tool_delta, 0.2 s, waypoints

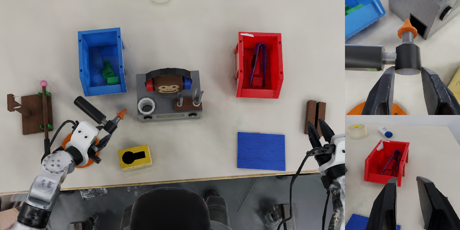R 324 741 175, -18 26 95, 98 2 18, 20. L -177 858 185, 51 59 63, 78 -1 -63, 28. Camera 922, 0 97 26, 100 0 0

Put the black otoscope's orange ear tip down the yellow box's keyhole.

R499500500500500500500 L493502500501499498486
